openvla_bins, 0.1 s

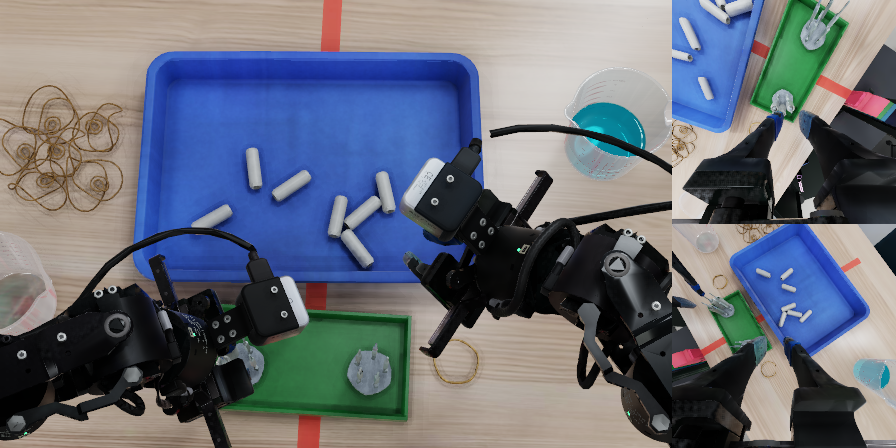R 69 19 782, -53 -10 84, 56 -79 26, 21. L -88 117 814, 28 21 94, 37 88 -30, 20. Camera 900, 0 -32 -95

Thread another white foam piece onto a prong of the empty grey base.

128 128 128 128 128 128 54 128 128 128 128 128 128 74
